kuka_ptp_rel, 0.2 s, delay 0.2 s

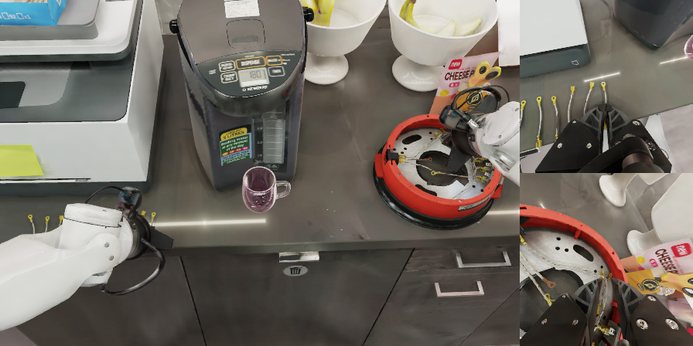R joints 21 -43 -55 -65 66 10 18, 652 -392 65, 66 6 -75, 65 -53 53, 11. L joints 3 -29 16 -110 -116 30 40, 482 197 16, 51 -13 -85, -25 -97 0, 2. Camera 17 12 869, 57 -3 -82, -6 -100 0

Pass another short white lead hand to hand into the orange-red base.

R: PTP_REL {A1 2.20, A2 2.02, A3 3.11, A4 -3.40, A5 3.30, A6 6.66, A7 1.66}
R: GRIP(10.0)
L: PTP_REL {A1 -1.04, A2 0.02, A3 -2.18, A4 -1.00, A5 -6.34, A6 -1.73, A7 1.17}
L: GRIP(0.0)
